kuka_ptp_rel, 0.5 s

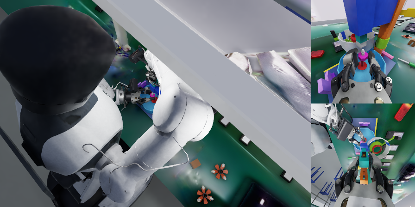R joints 58 -86 -47 -100 35 -28 44, 355 0 277, -1 17 -98, 100 0 -1, 26. L joints 41 -54 22 -99 23 39 47, 343 1 99, 76 -64 -2, -64 -76 1, 27. Camera 54 -318 1131, 24 25 -94, 71 -70 0

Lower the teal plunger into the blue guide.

R: GRIP(0.0)
L: PTP_REL {A1 -0.20, A2 -0.77, A3 -0.47, A4 1.51, A5 -0.44, A6 -0.99, A7 -0.17}
L: GRIP(0.0)
